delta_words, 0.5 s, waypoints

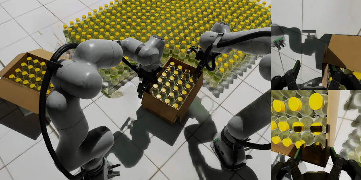R 404 1014 816, -22 93 -28, 50 36 79, 80. L 64 992 650, -17 90 -39, 53 42 74, 79. Camera 1191, 1 82 57, 100 -2 0

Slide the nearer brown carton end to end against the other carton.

R left 21 near 33 tipnear 3 cw 1 tipleft 1 close 1 L left 37 away 22 tipaway 1 cw 1 tipleft 3 open 1
